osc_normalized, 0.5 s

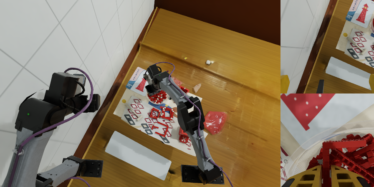R 462 -39 50, 7 19 -98, 52 -85 -12, 7. L 270 252 409, 48 -1 -88, 0 -100 1, 93. Camera 75 21 997, 36 1 -93, 5 -100 1

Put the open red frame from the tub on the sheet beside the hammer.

[-0.001, 0.001, 0.258, 0.049, -0.084, 0.000, 0.98, 0.000, 0.000, 0.000, 0.000, 0.000, 0.000, -1.00]
